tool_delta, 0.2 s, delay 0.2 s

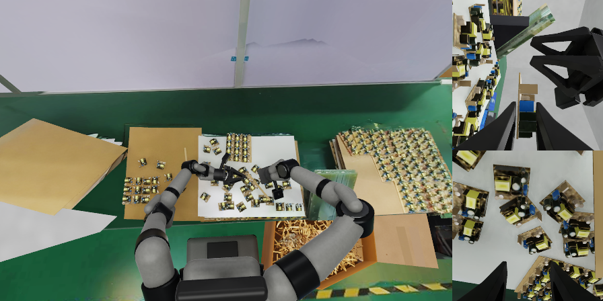R 195 1059 347, -6 97 25, -95 2 -31, 34. L 90 1077 341, 99 -2 -11, -2 -100 2, 16. Camera 1163, 1 91 40, 100 -1 0

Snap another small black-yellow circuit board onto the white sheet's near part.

R509542480494500479502 L500500500500500500484
